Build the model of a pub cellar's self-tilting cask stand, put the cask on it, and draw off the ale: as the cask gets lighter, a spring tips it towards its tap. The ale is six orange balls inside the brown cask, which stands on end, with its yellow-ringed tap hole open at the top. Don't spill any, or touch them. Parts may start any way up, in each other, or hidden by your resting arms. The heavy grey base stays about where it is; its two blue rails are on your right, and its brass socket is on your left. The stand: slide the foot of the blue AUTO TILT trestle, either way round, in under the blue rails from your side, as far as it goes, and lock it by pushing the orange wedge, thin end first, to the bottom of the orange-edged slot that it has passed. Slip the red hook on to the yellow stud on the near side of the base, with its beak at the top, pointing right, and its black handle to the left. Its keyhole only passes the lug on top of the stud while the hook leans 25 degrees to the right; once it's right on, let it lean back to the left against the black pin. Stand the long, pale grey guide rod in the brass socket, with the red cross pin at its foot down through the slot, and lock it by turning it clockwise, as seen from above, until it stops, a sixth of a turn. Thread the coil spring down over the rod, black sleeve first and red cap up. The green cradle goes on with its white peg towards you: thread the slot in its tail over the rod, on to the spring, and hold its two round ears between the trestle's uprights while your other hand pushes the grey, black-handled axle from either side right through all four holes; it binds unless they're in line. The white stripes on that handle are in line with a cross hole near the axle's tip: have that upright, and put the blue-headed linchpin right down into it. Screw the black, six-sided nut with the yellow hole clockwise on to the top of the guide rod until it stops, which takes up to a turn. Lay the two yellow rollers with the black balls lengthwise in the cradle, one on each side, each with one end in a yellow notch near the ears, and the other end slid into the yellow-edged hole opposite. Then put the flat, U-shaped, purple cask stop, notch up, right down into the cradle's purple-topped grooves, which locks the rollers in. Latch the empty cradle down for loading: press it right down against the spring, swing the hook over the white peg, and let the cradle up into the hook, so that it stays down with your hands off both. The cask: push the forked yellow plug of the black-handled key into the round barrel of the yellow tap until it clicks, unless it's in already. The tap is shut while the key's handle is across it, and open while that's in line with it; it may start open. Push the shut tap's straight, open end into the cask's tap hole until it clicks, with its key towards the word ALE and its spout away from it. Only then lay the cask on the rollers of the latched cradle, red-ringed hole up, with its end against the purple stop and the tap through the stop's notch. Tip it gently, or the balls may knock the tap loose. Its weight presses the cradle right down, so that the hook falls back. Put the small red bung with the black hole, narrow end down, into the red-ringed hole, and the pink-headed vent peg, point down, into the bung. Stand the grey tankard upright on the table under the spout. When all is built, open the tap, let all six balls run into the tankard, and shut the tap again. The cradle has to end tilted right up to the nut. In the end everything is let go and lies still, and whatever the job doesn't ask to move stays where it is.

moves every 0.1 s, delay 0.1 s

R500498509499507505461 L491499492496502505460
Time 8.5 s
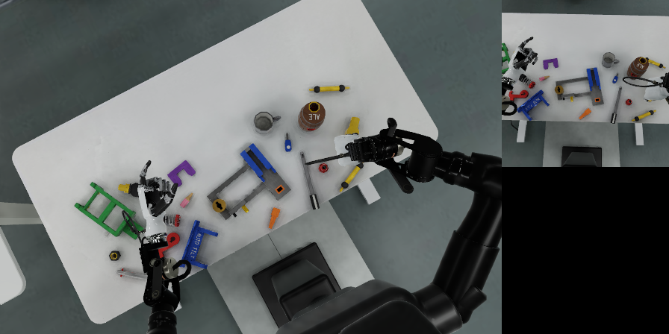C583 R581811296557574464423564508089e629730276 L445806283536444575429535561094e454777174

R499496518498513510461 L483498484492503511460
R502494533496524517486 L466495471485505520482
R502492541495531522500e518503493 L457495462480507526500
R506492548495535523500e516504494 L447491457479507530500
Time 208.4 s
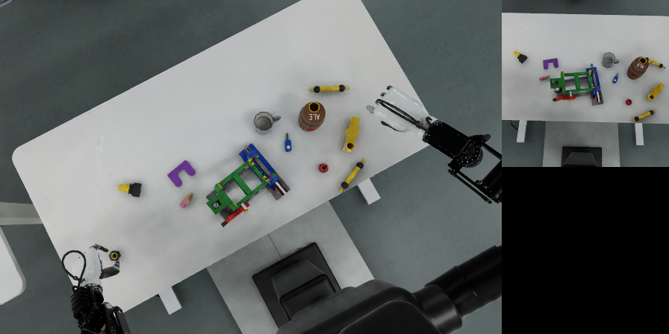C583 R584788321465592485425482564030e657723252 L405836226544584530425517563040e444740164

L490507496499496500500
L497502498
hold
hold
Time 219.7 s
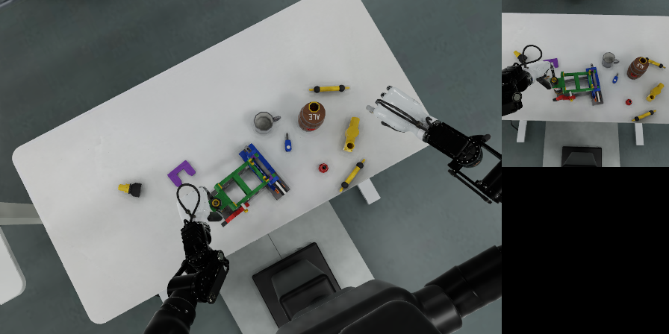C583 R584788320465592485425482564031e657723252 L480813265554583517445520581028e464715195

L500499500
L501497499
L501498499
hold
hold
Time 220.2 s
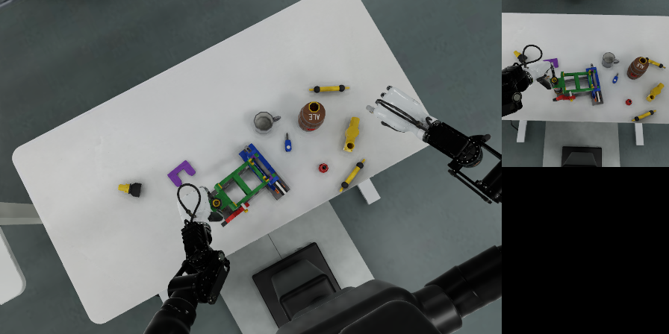C583 R584788320465592485425482564031e657723252 L481813265554583516445520581028e464715195

hold
L500501500
L500502500
L500503500
L500504500
L501504500
L501504500501500500490
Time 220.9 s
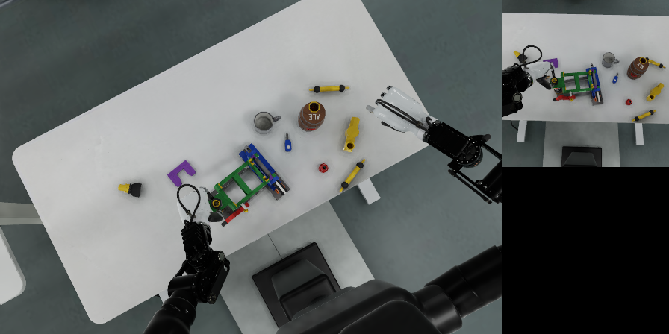C583 R584788320465592485425482564031e657723252 L480814265554583517444520581028e464715195

L500500500
L500500500
L500499500
hold
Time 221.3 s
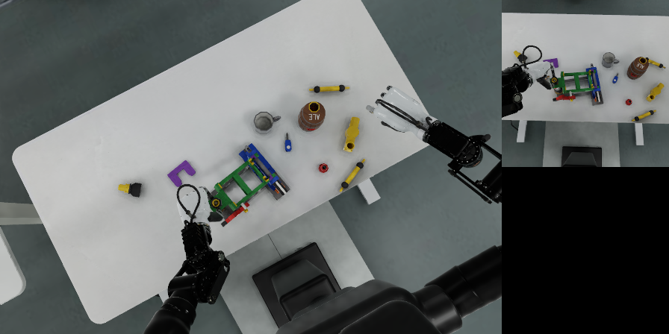C583 R584788320465592485425482564031e657723252 L480814265553583518444519581028e464716195

hold
L499498500
L499497499
L499498499
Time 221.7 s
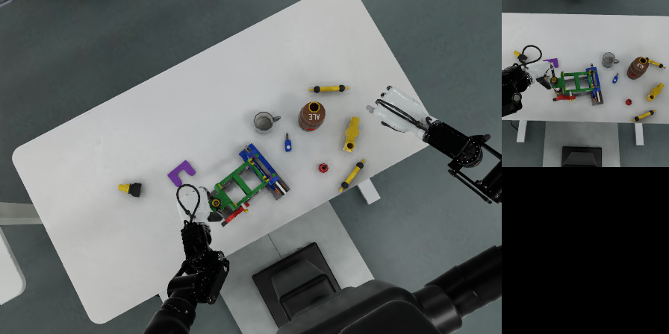C583 R584788320465592485425482564031e657723252 L480813265554583518444519581028e464715195

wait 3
L500501500
L500503500
L500504500
L500504500
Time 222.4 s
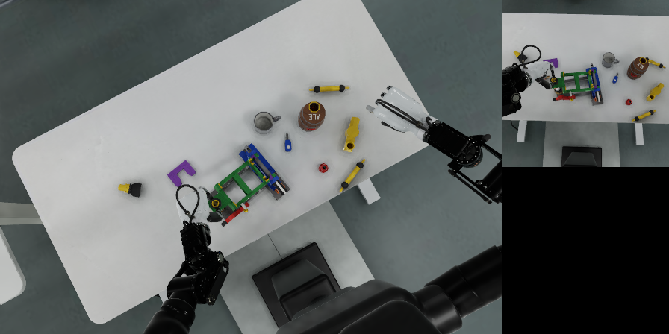C583 R584788320465592485425482564031e657723252 L480813265554582518444519581028e464715194

L501504501
L500504501e505499505
L500504500e506498505
L500503501499500501490
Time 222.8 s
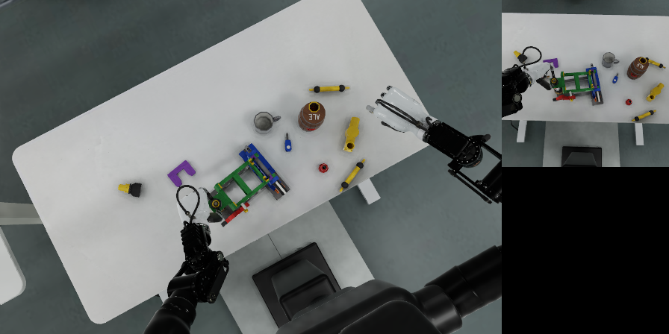C583 R584788320465592485425482564031e657723252 L480815264554582517444519581028e464716195

L501503501
L500503501
L500503500
L500504500
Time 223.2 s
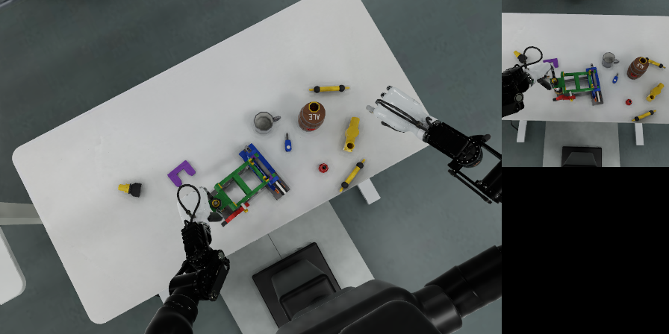C583 R584788320465592485425482564031e657723252 L480815265553583517444519581028e465716196

L500500500
L500500500
L500499500
hold
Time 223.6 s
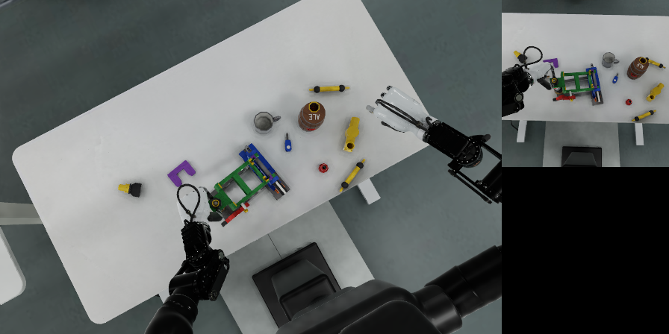C583 R584788320465592485425482564031e657723252 L480816265553583517444520581028e466716197

hold
hold
L499500499501501500490
L498500497501502500490
L498501497500512500490
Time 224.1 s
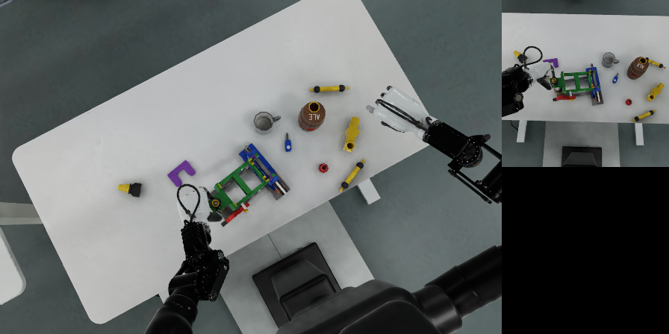C583 R584788320465592485425482564031e657723252 L480815265553583517445519581028e465716196

L499501499500522500490
L497500501500527500490
L497500501500531500490
L497501501501532500490
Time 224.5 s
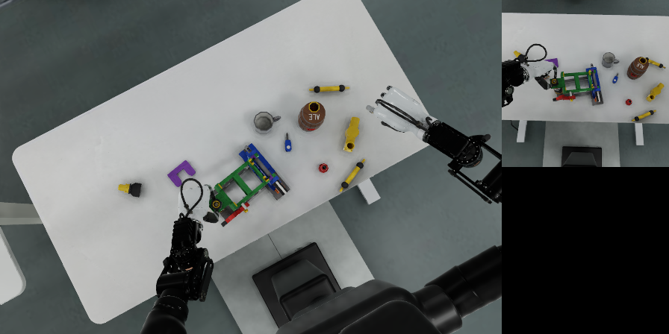C583 R584788320465592485425482564031e657723252 L480815264556583497477519595028e464717195

L497502501500532500490
L499502500499531500490
L500502501500531501490
L500503500500524501490
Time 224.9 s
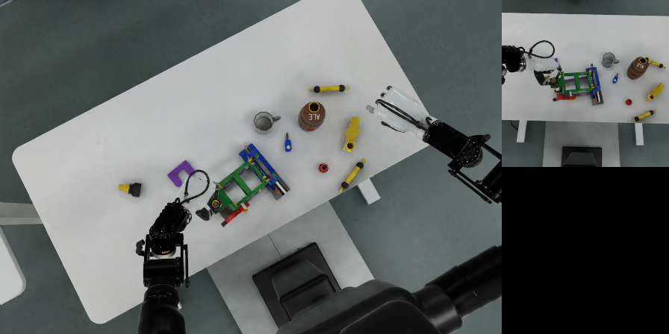C583 R584788320465592485425482564031e657723252 L480815265549583472523519595028e463722199

L500503500500516500490e499517507
L500502499500508500490e497511502
hold
hold
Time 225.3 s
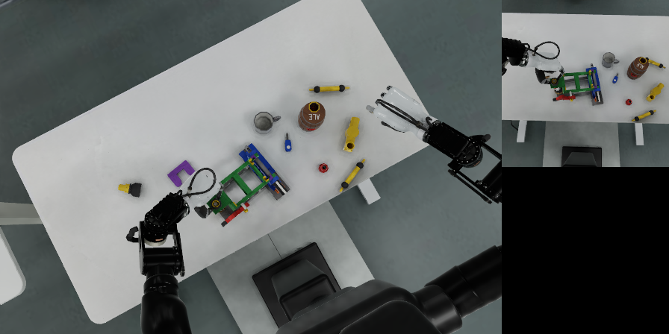C583 R584788320465592485425482564031e657723252 L480816265542583463542519589027e464728202

hold
L499500499500500500525
L500500500500500500525
L500500500500500500515
L500500500499500500505
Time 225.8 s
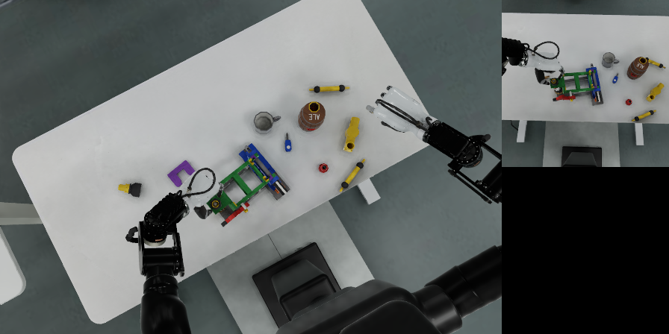C583 R584788320465592485425482564031e657723252 L480816265542583463542519589040e464728202

hold
hold
hold
L500501499500493500500
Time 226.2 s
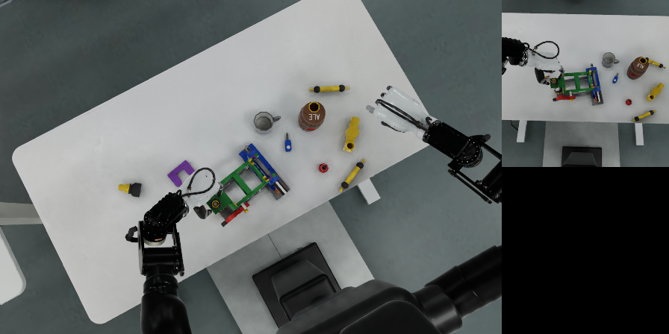C583 R584788320465592485425482564031e657723252 L480816265542583463541519589041e464727202

L500501499500487500500
L499499499500475500500
L499498499500465500500
L500498497500460499500
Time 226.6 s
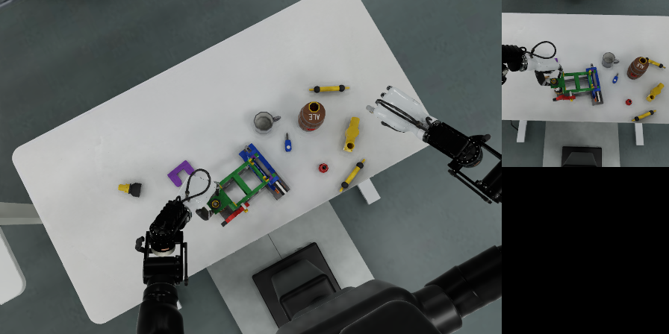C583 R584788320465592485425482564031e657723252 L480817265550583476514519597041e462724198

L500498497500457499500e492491484
L501498496499464500500e496496491
L502498497499471499500
L502499499500480499500
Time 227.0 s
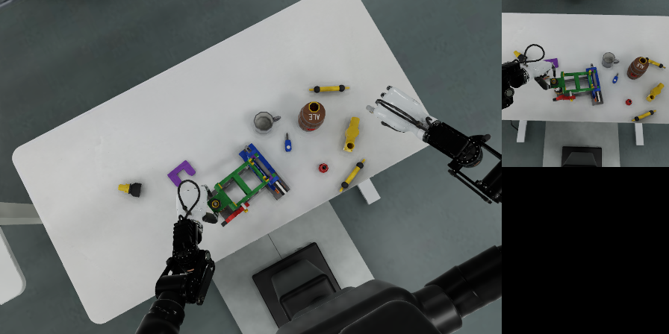C583 R584788320465592485425482564031e657723252 L479816264555583508459519589041e460720192

L502500498500487500500
L502500499500494500500
Le504496503
Le504497503
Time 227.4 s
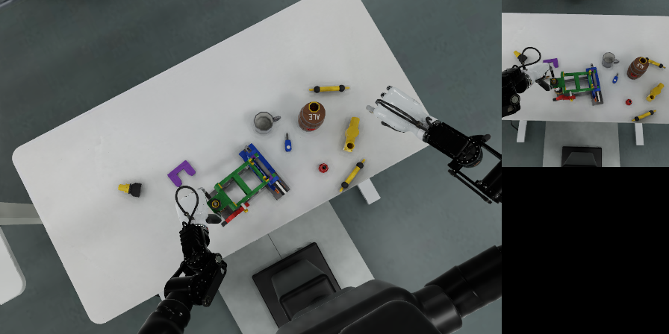C583 R584788320465592485425482564032e657723252 L479816264554583517445520581041e460720193

hold
hold
hold
L500499501500511501500
L501499502500522501500
